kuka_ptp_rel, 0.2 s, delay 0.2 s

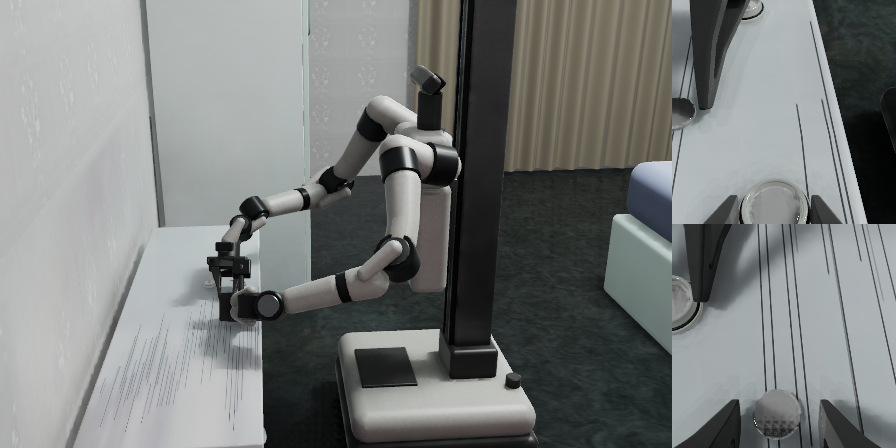R joints -26 18 -39 -92 -2 28 -57, 541 84 14, 4 74 -67, 100 -5 1, 31. L joints -15 49 -22 -87 22 -13 -78, 494 155 12, -4 -89 -45, -100 5 0, 28. Torso joints 243. Base. Camera 411 1812 826, -8 -94 -34, -100 8 0

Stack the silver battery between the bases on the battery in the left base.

R: PTP_REL {A1 0.03, A2 -0.12, A3 0.00, A4 0.14, A5 -0.09, A6 -0.25, A7 0.08}
R: GRIP(32.5)
L: GRIP(23.1)
